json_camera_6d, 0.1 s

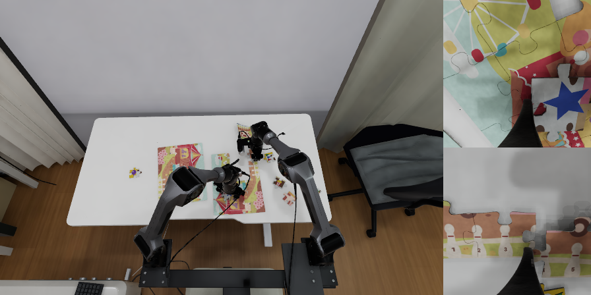R 165 30 1261, 3 49 87, -6 -87 50, 62. L 35 215 1176, 1 51 86, 92 32 -21, 56. Camera 1144, -2 -50 -87
{"right": {"position": [0.165, 0.030, 1.261], "rotation": [-0.998, 0.061, -0.006, -0.056, -0.867, 0.495], "gripper": 0.062}, "left": {"position": [0.035, 0.215, 1.176], "rotation": [0.383, -0.796, 0.468, 0.923, 0.324, -0.206], "gripper": 0.056}}

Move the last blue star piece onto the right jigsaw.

{"right": {"position": [0.166, 0.032, 1.261], "rotation": [-0.998, 0.061, -0.002, -0.054, -0.863, 0.502], "gripper": 0.059}, "left": {"position": [0.038, 0.211, 1.175], "rotation": [0.382, -0.806, 0.452, 0.924, 0.319, -0.212], "gripper": 0.054}}
